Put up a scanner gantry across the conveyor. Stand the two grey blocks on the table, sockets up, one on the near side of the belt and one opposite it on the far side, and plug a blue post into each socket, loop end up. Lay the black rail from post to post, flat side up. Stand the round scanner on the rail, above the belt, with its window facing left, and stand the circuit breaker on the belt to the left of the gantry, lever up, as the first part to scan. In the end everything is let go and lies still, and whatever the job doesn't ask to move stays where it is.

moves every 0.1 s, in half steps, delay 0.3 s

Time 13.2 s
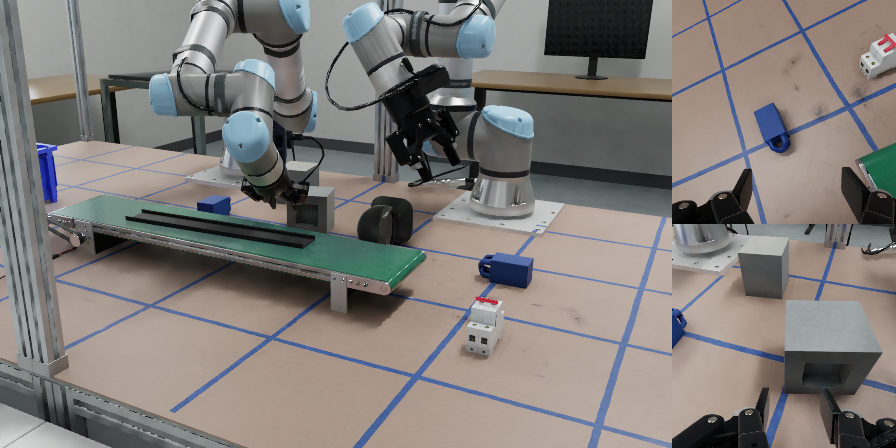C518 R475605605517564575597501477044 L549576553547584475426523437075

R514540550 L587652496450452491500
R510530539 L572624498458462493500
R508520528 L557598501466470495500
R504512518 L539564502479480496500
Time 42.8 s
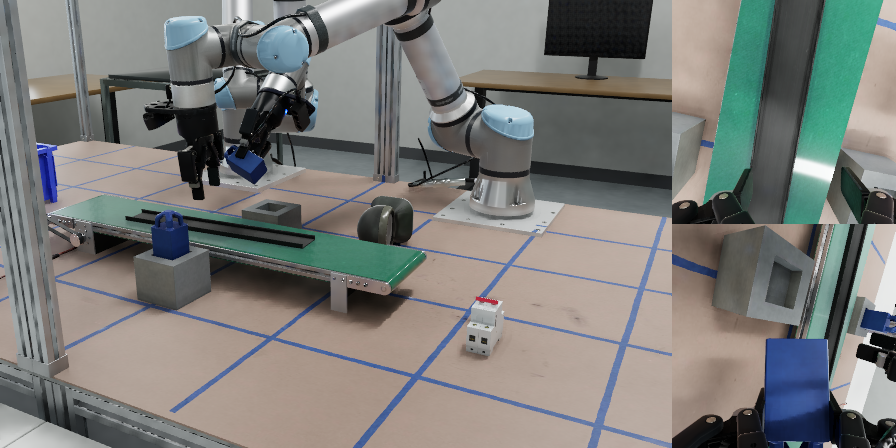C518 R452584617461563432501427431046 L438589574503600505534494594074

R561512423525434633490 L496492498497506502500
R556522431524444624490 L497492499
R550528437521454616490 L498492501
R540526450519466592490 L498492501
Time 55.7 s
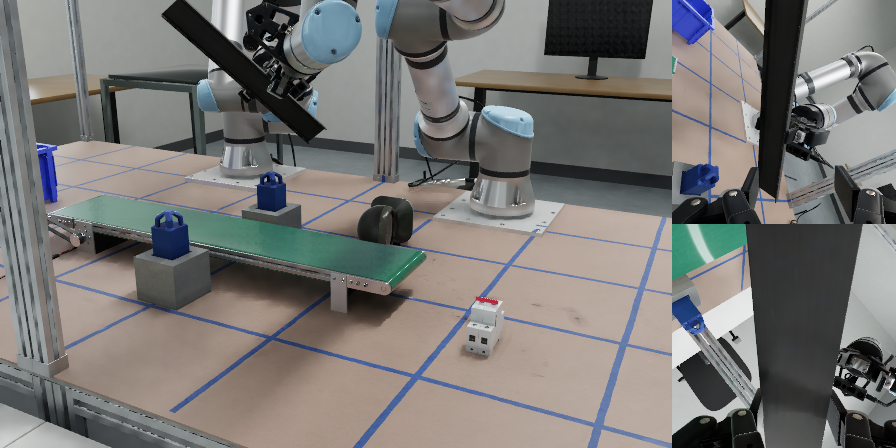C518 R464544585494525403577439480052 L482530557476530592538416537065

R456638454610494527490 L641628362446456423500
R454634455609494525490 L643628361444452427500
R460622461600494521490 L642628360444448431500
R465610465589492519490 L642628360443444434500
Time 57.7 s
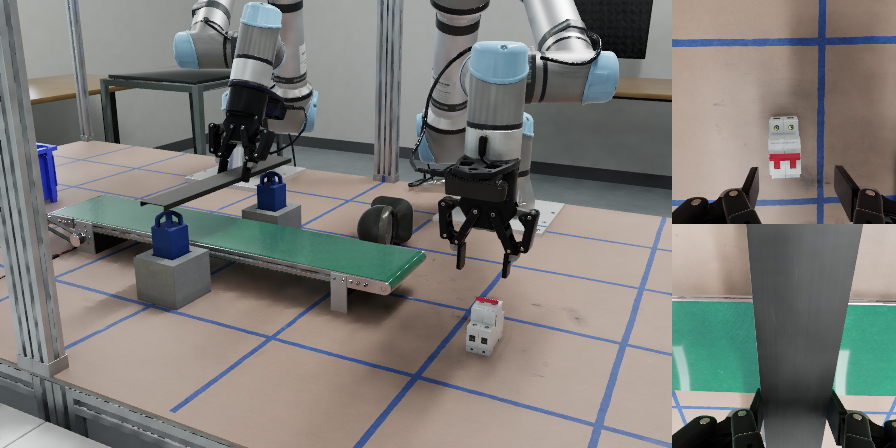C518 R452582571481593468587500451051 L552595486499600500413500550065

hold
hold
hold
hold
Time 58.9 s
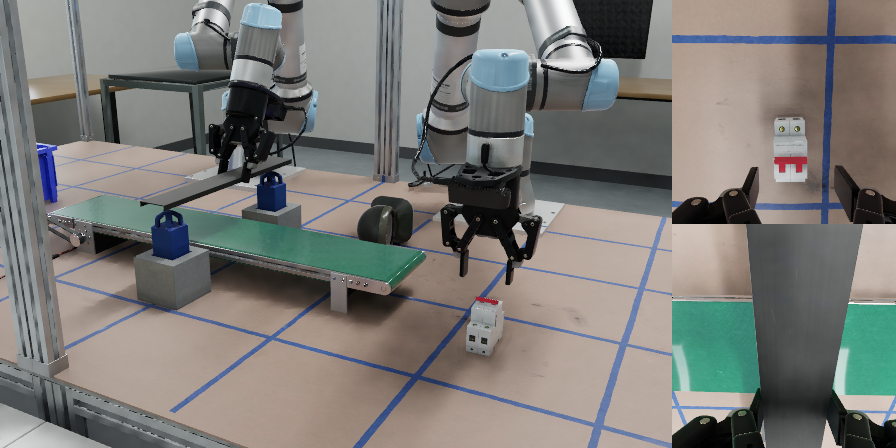C518 R451583571481592467587500450051 L553598486500600500413500549065

R500520500 L503572501
R500514500500500500527 L502554499
R500510500500500500527 L500540500
R500506500500500500527 L500524500
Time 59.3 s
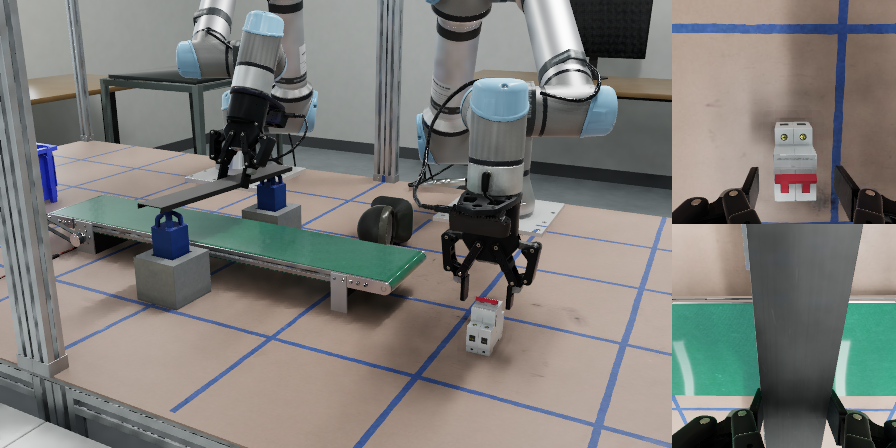C518 R451585571480591465586499449051 L554608486500600500413500549065

R500506500500500500527 L500514500
R500504500500500500526 L500508500498500501460
R500504500500500500510 L500506500498500501460
L500502500498500501460
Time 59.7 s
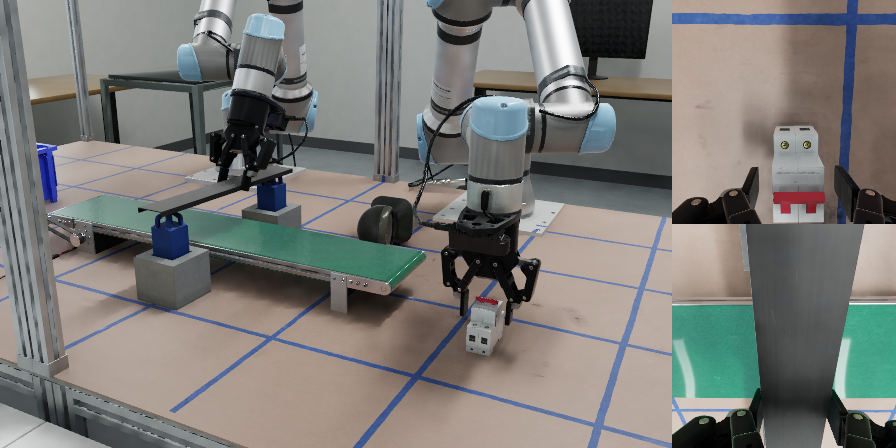C518 R451586571480591464586499449068 L554614486500600500413500549065

hold
L500500500500500500460
L499498498500500500462
L500498500500500500464
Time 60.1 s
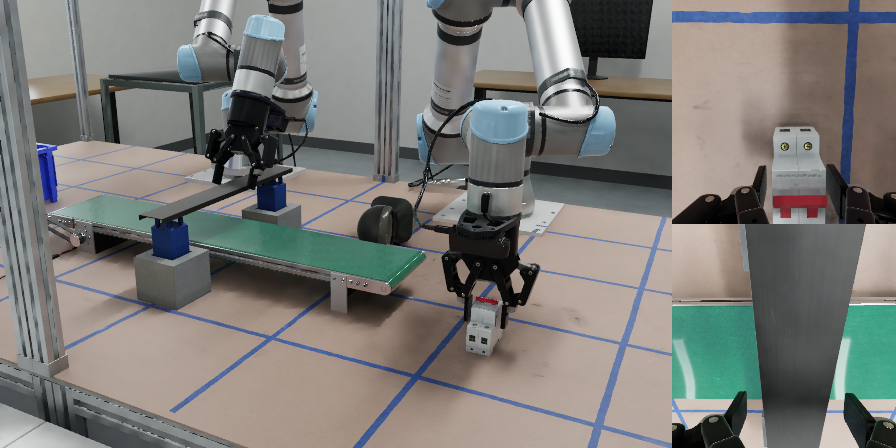C518 R451587571480591464586499449078 L554615486500600499413500549039

L500498500500500500464
R502492503 L500498500500500500464
R503484505
R508466514502502499500
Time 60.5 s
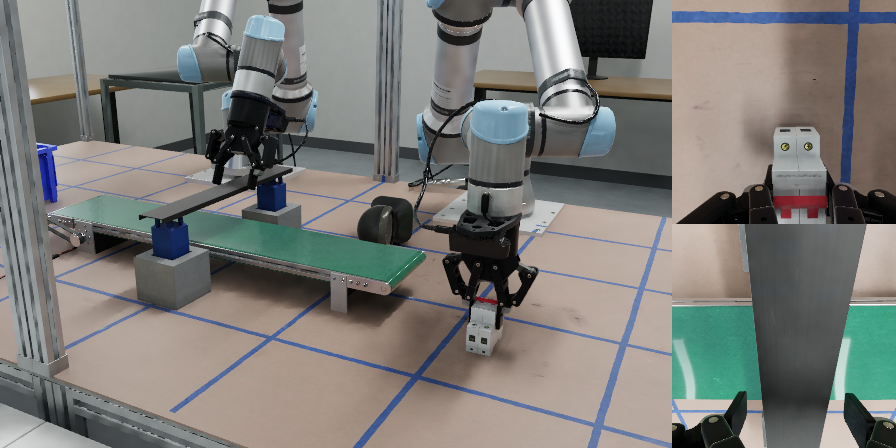C518 R451587571480591464586499449078 L554615486500600499413500549037

R515448521501506497500
R529438529497518488500
R541434533495532480500
R560450536491554466510
R574468537490574452510
R586490534490594441510
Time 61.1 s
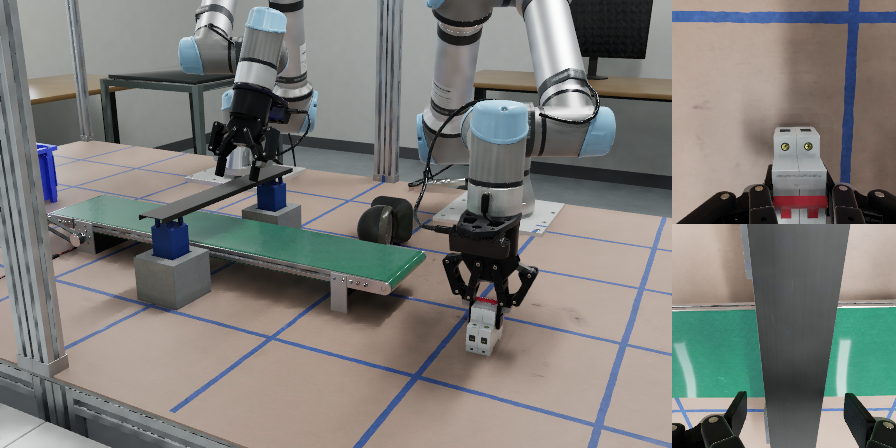C518 R453582574481592465584497445078 L554615486500600499413500549037

R596510535492610432510
R602522534496620428500
R606530531499626426500
R607534533504630425500
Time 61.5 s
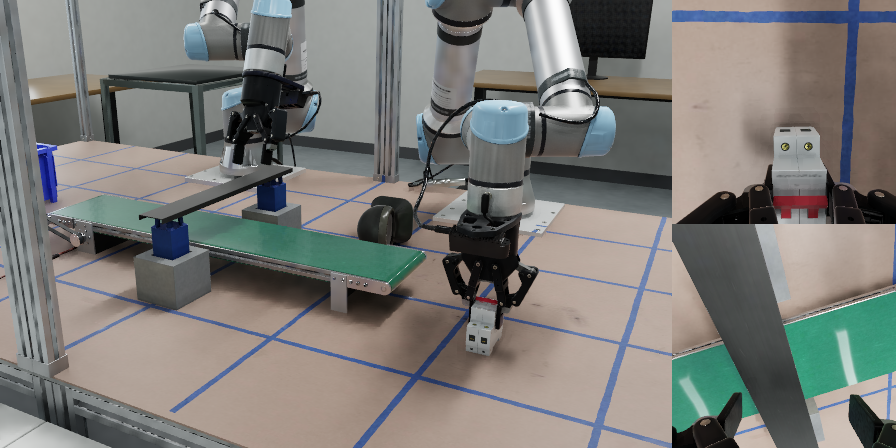C518 R462578578488593466560479423088 L554615486500600499413500549037

R609534532508630425500
R609536532511632425500
R609536532515632425500
R609538532521632426500
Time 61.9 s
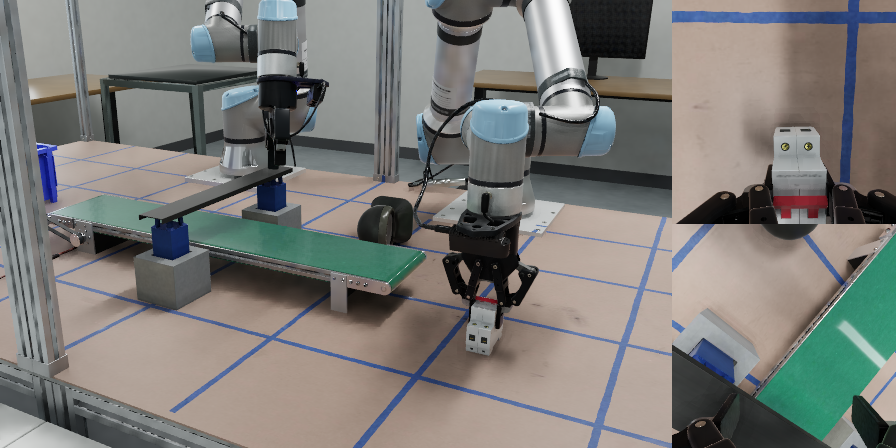C518 R475582582501595469505469405088 L554614486500600499413500549037

R609538532525632426500
R609538532531630427500
R609538532534630430500
R608538530540628431500
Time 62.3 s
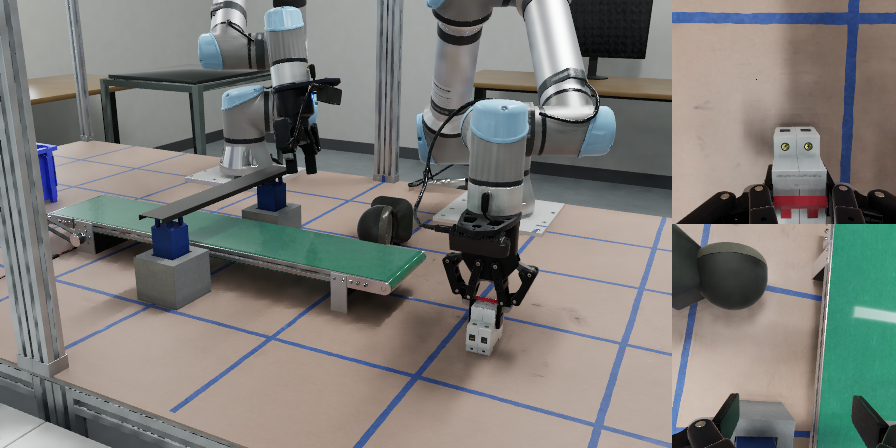C518 R488586585514595471446482418088 L554614486500600499413500549037

R608536530544628431500
R608536530548626433500
R606536531551624434500
R597532528550612439500
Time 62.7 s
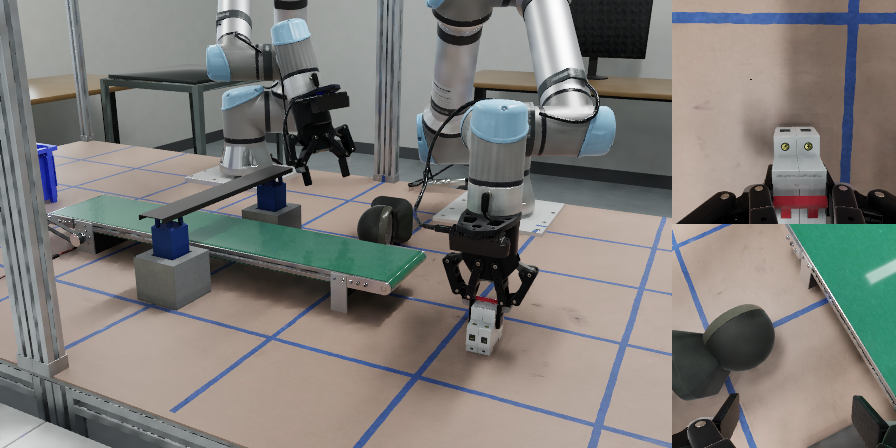C518 R501591589527593473410513458088 L554614486500600499413500549037

R588530526547600446500
R569524521539578457500
R553518517531558467500
R535512511521538480500
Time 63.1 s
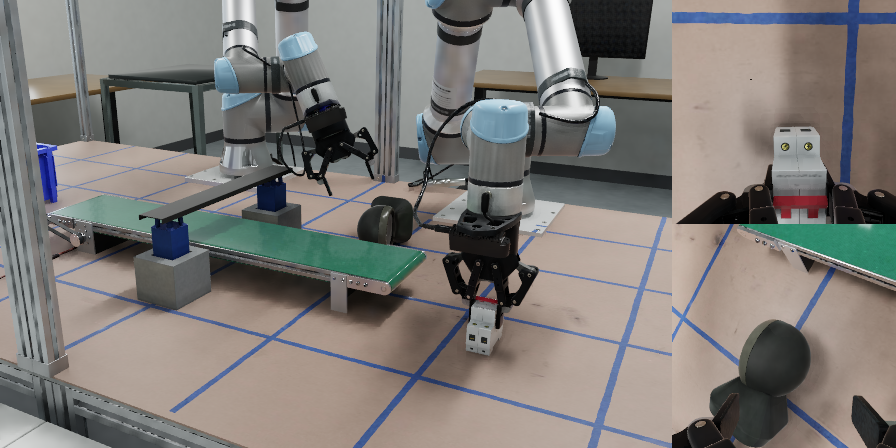C518 R513595593538589475410542510088 L554614486500600499413500549037

R520506506513522487500
R511504503507512493500
R505502501503506498500
hold
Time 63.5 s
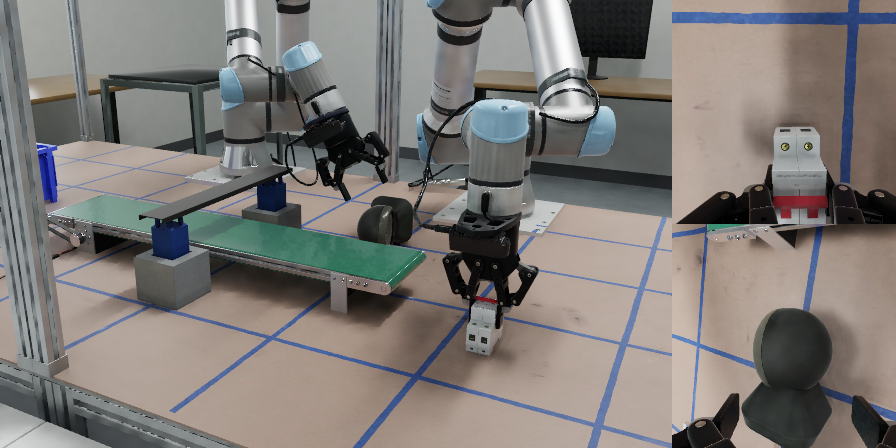C518 R518597594544587477420549534088 L554614486500600499413500549037

hold
hold
hold
hold
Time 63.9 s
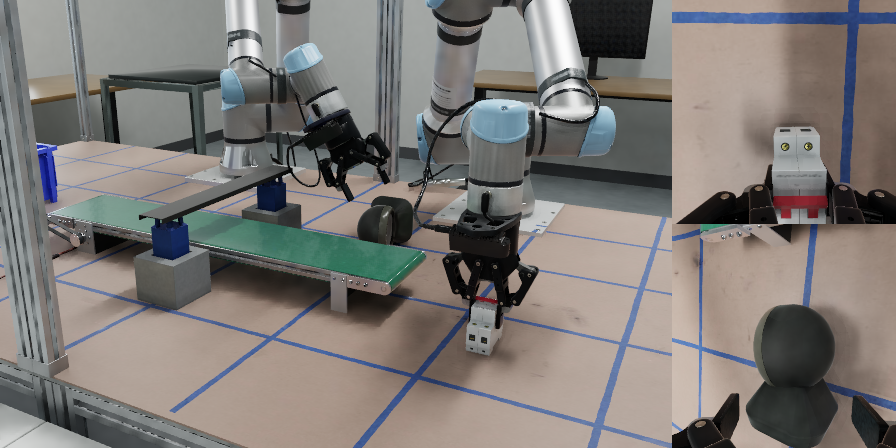C518 R519598595544587477422550538088 L554614486500600499413500549037

hold
R503506498
R508514498
R519532493500498500500
R526548489
R534560486502498499500
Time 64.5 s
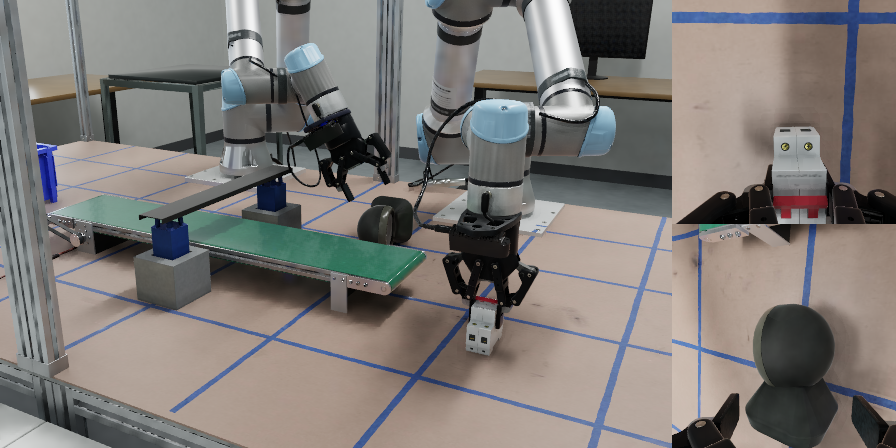C518 R519598595544587477422550538088 L554614486500600499413500549037

R536566485
R536564485498498492500
R531558486493498485500
R529552487487498475500
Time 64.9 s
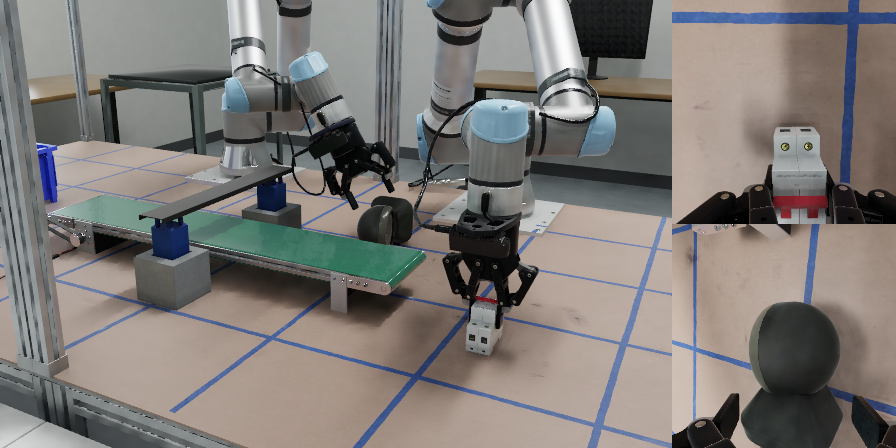C518 R523604593544587477422550538088 L554614486500600499413500549037

R528546488485500467500
R521536492486500469500
R517528494488500472500
R511518495490500480500
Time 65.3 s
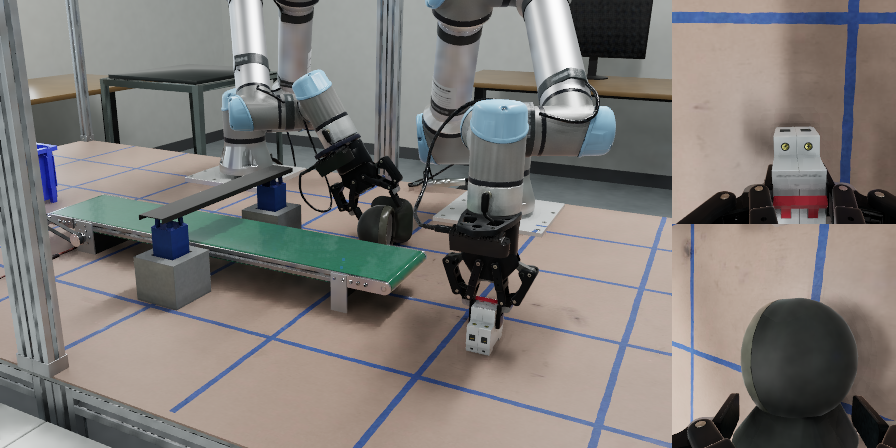C518 R527611591550583475425556535088 L554614486500600499413500549037

R506512499494500487500
R504506500496500493460
R503504501498500497460
R500502500499500498460
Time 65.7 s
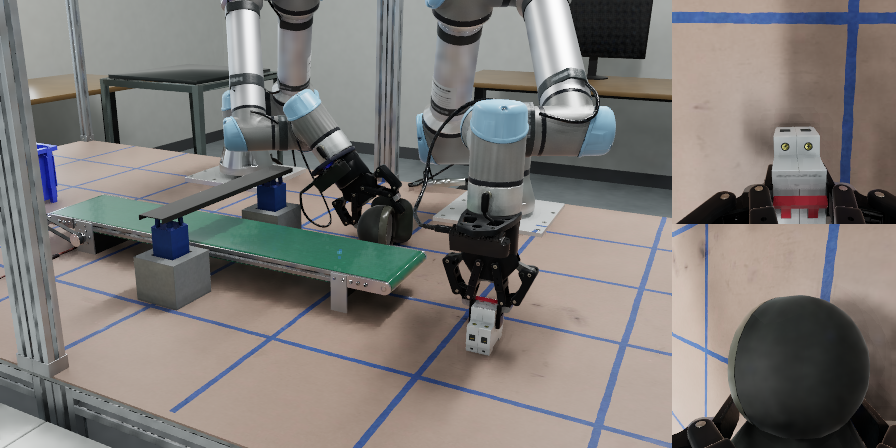C518 R529614590559575471432566532088 L554614486500600499413500549037

hold
R498502501500500500460
R498502501500500500460
R498502501500500500460
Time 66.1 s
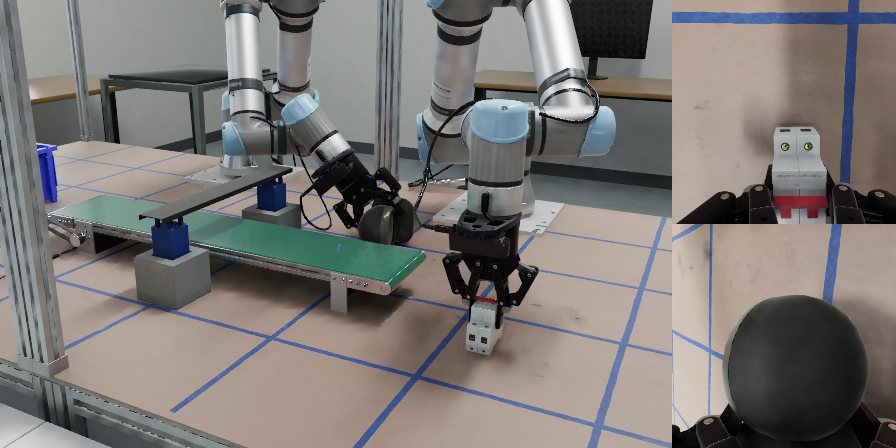C518 R529614590560574470433567531082 L554614486500600499413500549037

hold
R498494501 L498494501
R500486500 L498486501
R498460501 L486468511
R497434499 L475450520
R483396492490500504490 L450430540
R470368485483498506490 L430416559
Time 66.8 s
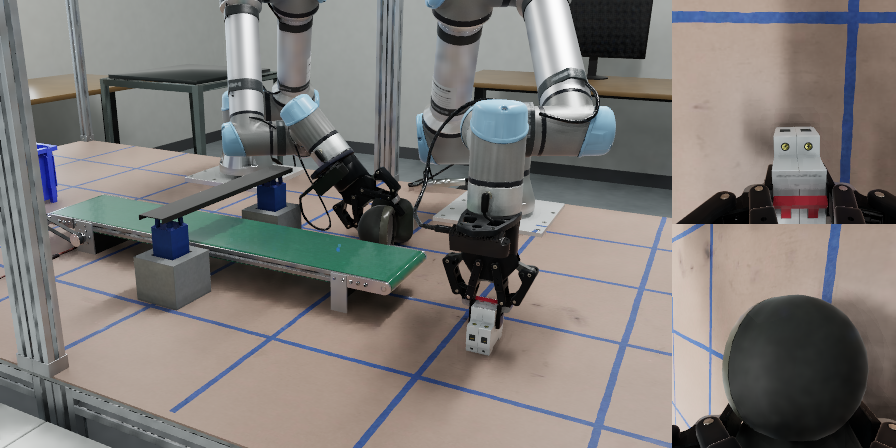C518 R529614591560574470433567532082 L554614486500600499413500549037

R442348474467498511490 L404412584
R417340468454498516490 L383410604
R387342457436496522490 L365416620500502500490
R366346449425496527490 L354422629
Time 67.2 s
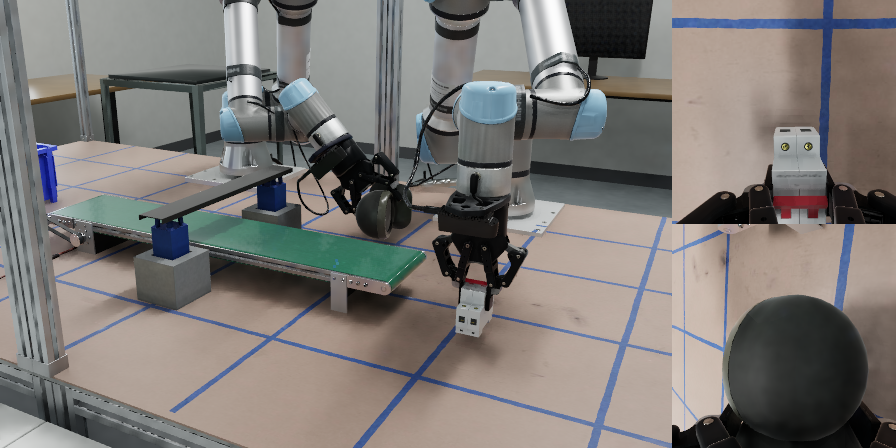C518 R526602590559574467432567529082 L548606491500600499413500548037

R346354439415496533490 L348434635
R334362435409498539490 L344442640
R324372434405500544490 L342452641
R317378431404502547490 L339460643500502500490
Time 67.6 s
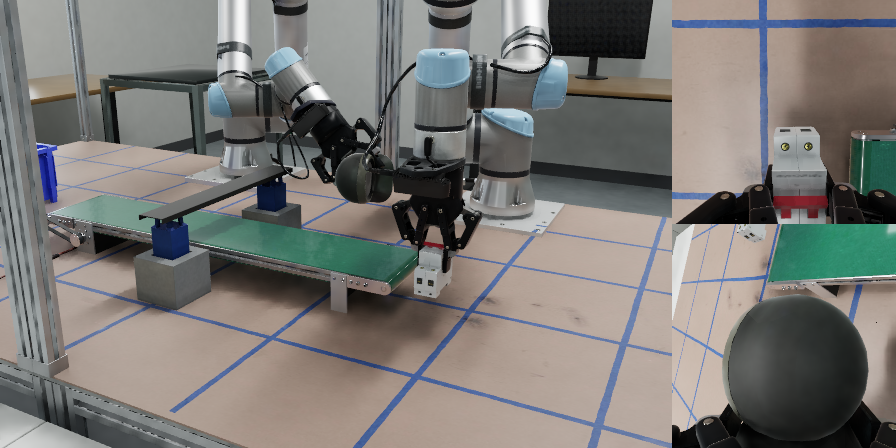C518 R513584584553568449426566511082 L532596505500600499413500549037

R311388432402504550490 L341472642
R306396431400506552490 L341480642
R304414432400508554490 L357490630
R301428432401512556490 L370496617500502500490
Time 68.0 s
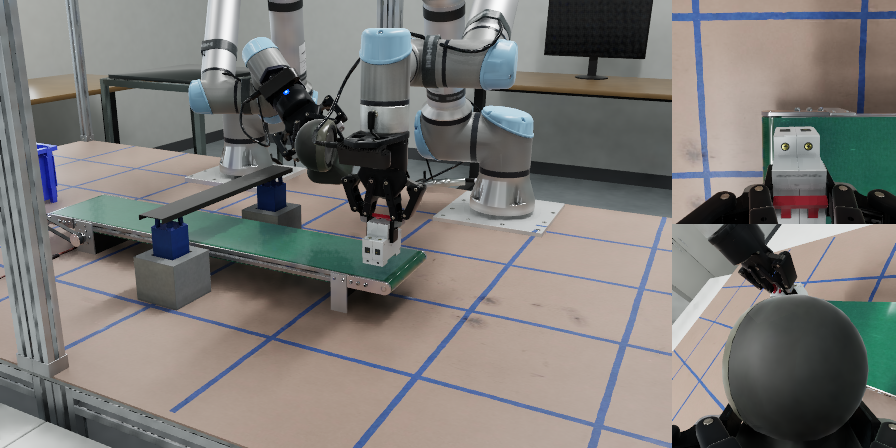C518 R494571577544554428416554490082 L515591520500600499413500549037

R317458438408514554490 L399500592
R332482443416514551490 L422502571
R368510456433514541490 L448502546
R398532466447512532490 L469502526
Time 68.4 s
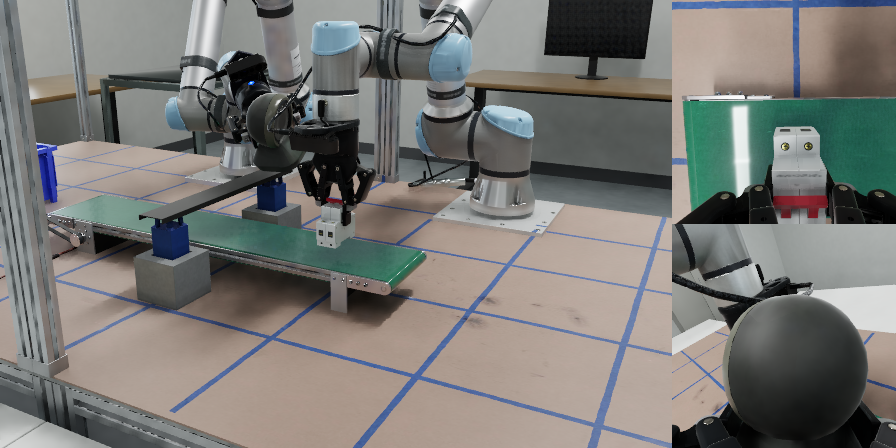C518 R471560568532529410407528476082 L498590535500600499413500550037

R434540480466508521490 L482502513
R459542487480504513490 L490502506
R480532494488502507490 L495502503
R491520496493500504490
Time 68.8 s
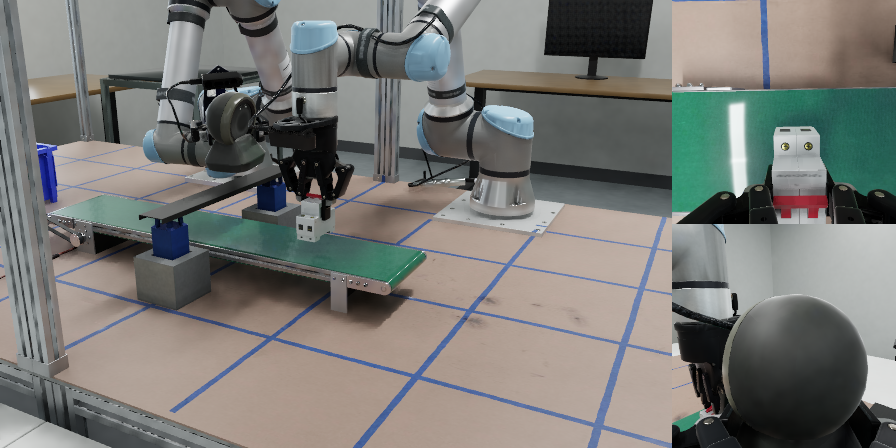C518 R452561561523504403403502477082 L490590542500600499414500550037

R496508498
hold
hold
hold
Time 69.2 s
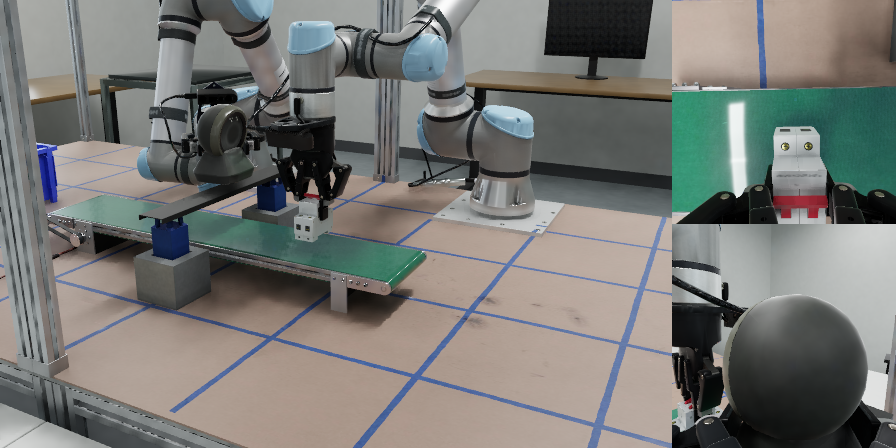C518 R450565561522500402403498478082 L490590543500600499414500550037

hold
hold
hold
hold
hold
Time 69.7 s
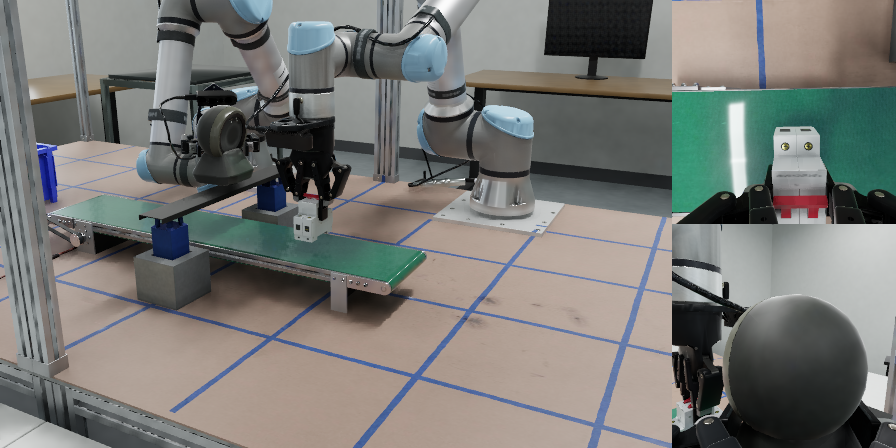C518 R450565561522500403403498478082 L490590543500600499414500550037

hold
R499506503503500501490 L500504500
R500510504 L500510500
R500520507505500504490 L500522500
R501528509508500505490 L500532500
R500530507505500504490 L501536502
R500532507505500504490 L501536502
R500528504 L501530502
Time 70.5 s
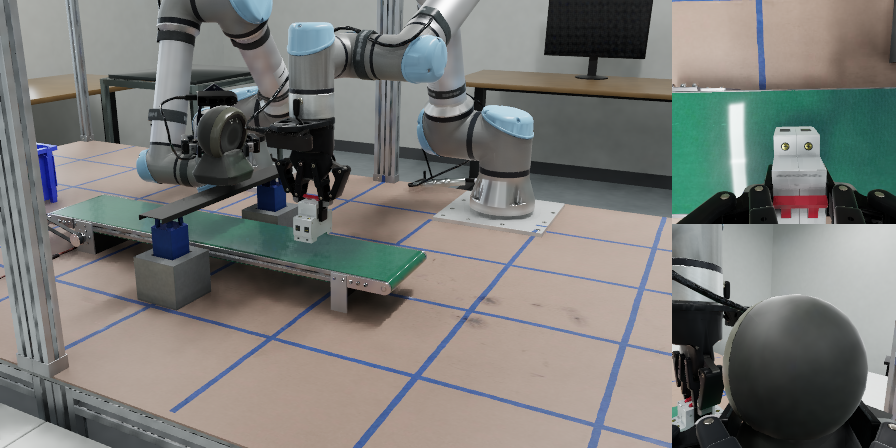C518 R450566561522501403403497478082 L489591543500600499414500550037

R499522503 L501522502
R499516503503500501514 L501516502501500502530
R498512501502500499506 L501510502501500502530
R498508501502500499506 L501508502501500502530
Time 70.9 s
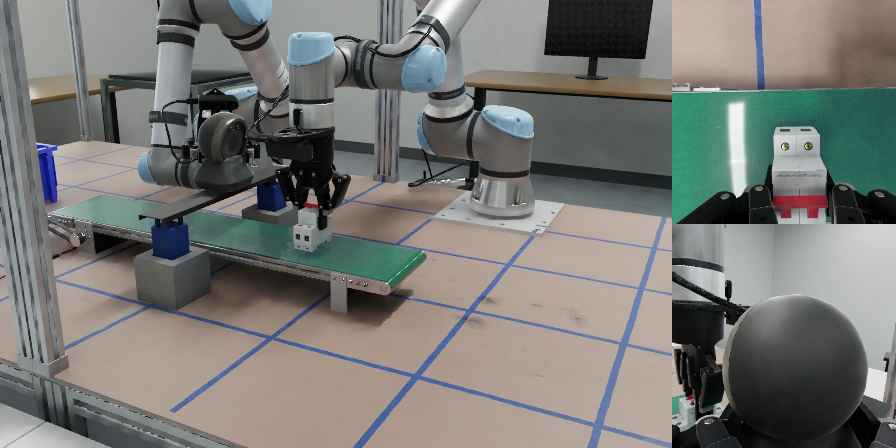C518 R450569562522503403403495477082 L489595543500600499414500550037

R500506500502500499506 L501506502500500500530
R500506500502500499506 L501504502500500500525
R500506500 L501504502502500499510
R500506500
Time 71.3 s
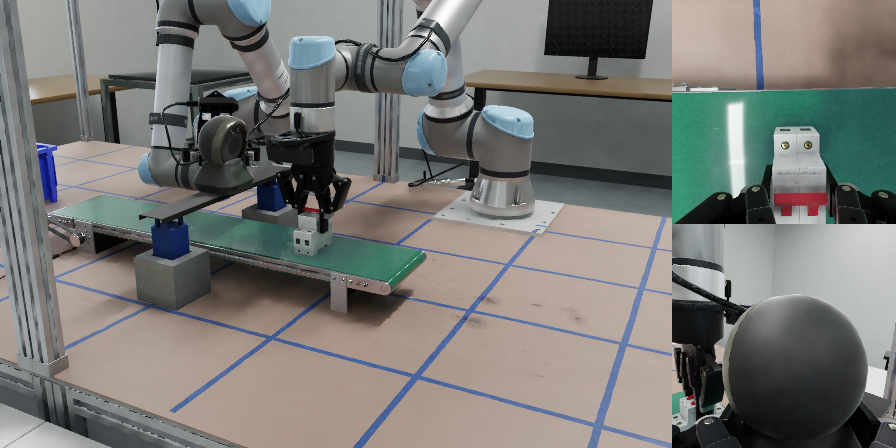C518 R450570562523503403403495477088 L489596543499600499414500550057

R500504500
hold
hold
hold
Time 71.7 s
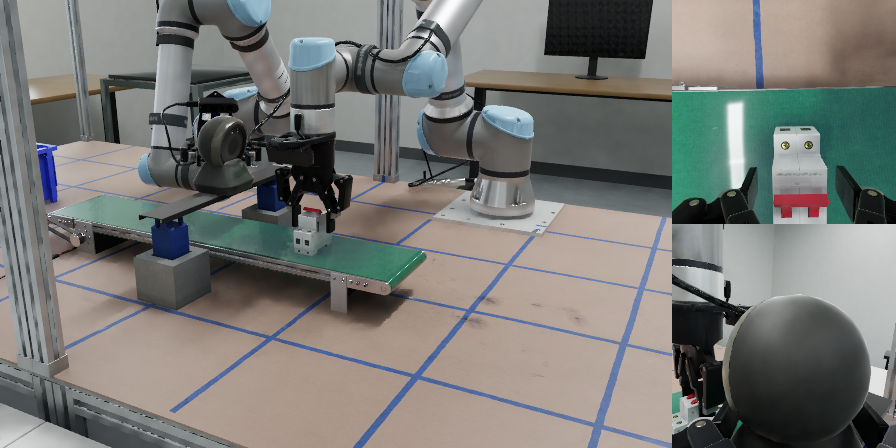C518 R450571562523503403403496477088 L490597543499600499414500550067

hold
hold
R499498503498504501500 L499490498
R499498505498506501500 L500482500
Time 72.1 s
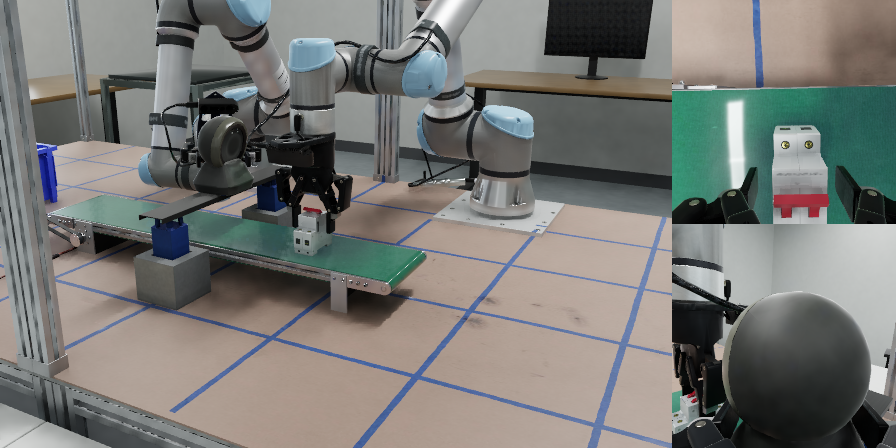C518 R450571562523504403403496477088 L490597543500600500414500550067

R498498513500514500500 L500460500
R498498520501520502500 L502438499
R496498533501526502500 L502404499
R497496544498530501500 L503378501
R497486565498528501500 L501368502
R496478582497526502500 L501366502
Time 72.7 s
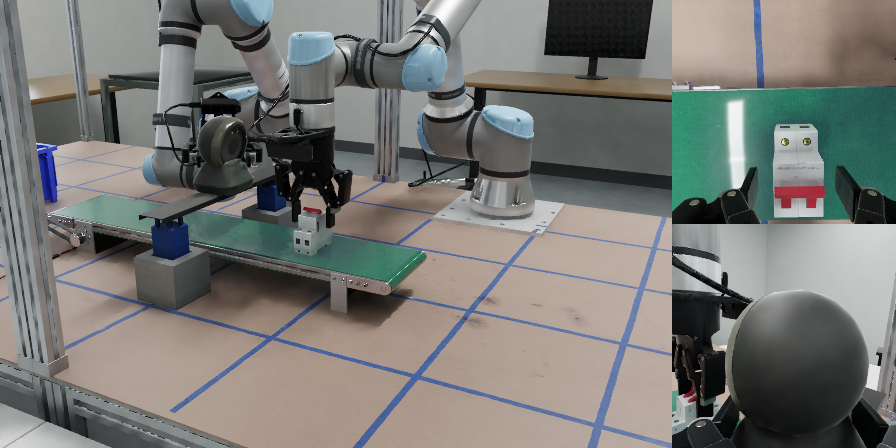C518 R449571563516504401401496484088 L490592543500600500414500550067

R498466593498520501500 L501386502
R498456597498514501500 L501408502
R500452584498508501500 L501436502
R499452568 L501460502
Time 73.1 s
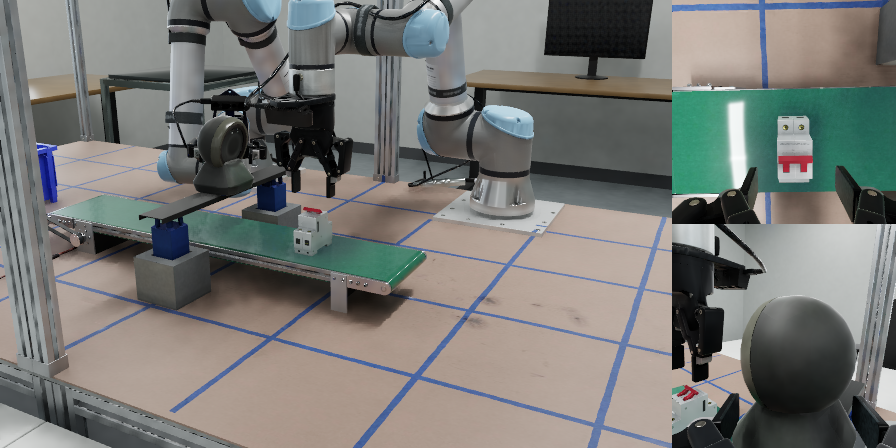C518 R449570571505504400400495495088 L490577543500600500414500550067

R499462545 L501476502
R498474527 L501488502
R499484514 L500492500
R500492507 L500496500
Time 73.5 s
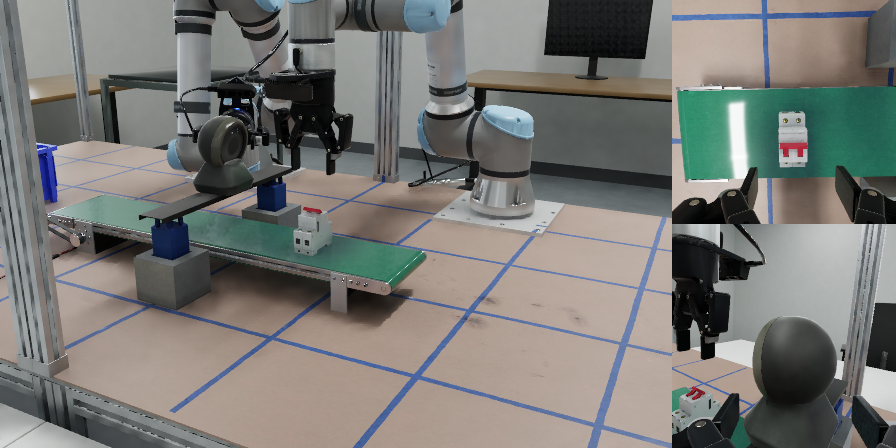C518 R449565580501504400400495499088 L490571543500600500414500550067

R500494504
R501496502
hold
hold
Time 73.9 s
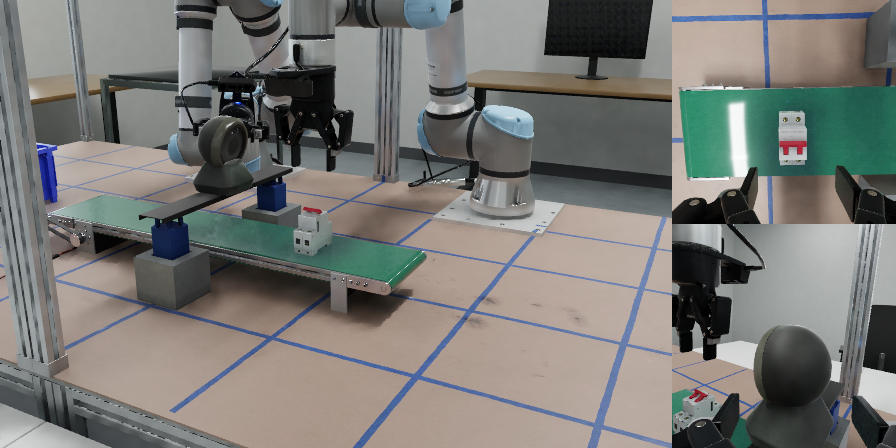C518 R449563582501503400400495499088 L490569543500600500414500550067

hold
hold
hold
hold
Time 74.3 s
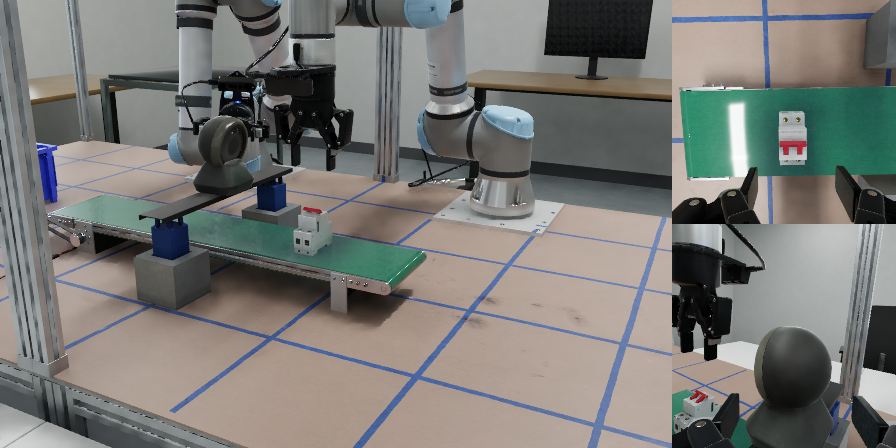C518 R449563583501503400400495499088 L490569543499600500414500550067

hold
hold
hold
hold
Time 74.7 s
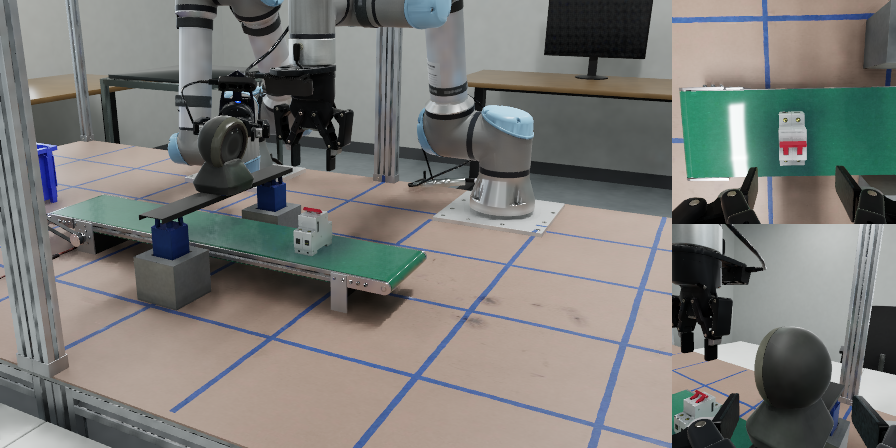C518 R449563583501503400400495499088 L490569543499600500414500550067

hold
hold
hold
hold
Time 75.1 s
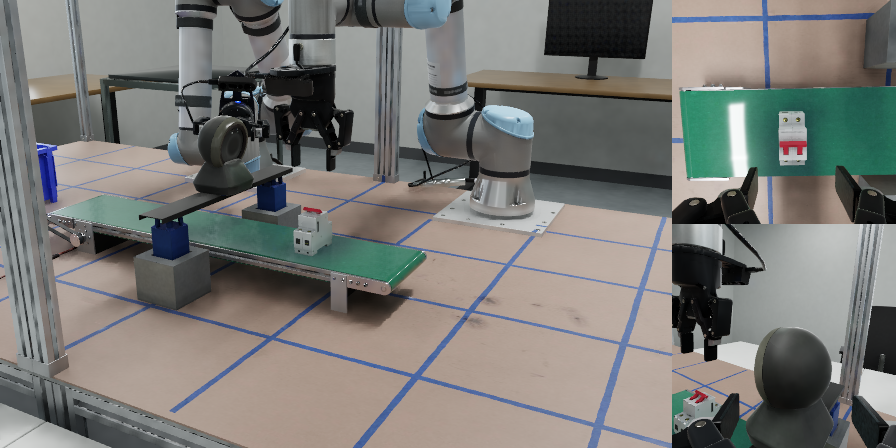C518 R449563583501503400400495499088 L490569543499600500414500550067

hold
hold
hold
hold
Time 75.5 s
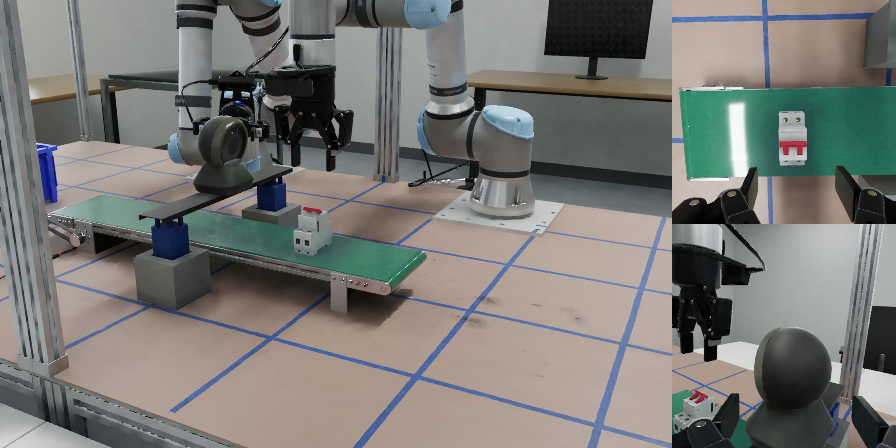C518 R449563583501503400400495499088 L490569543500600500414500550067

done
